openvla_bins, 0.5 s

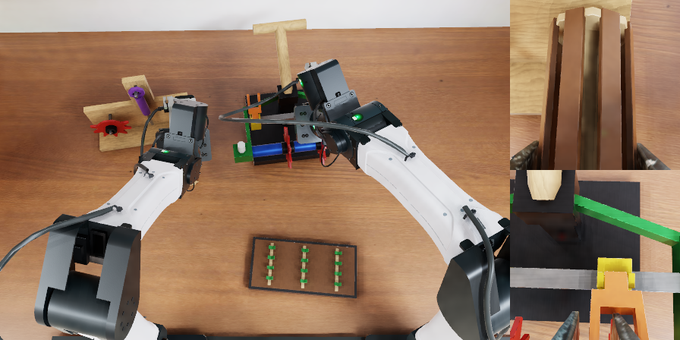R 114 -100 813, -8 -21 98, 99 -13 5, 15. L -151 -70 898, -17 -30 94, 98 -10 15, 43. Camera 881, -2 -37 -93

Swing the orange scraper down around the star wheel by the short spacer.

124 123 118 129 128 128 40 128 128 128 127 127 129 190
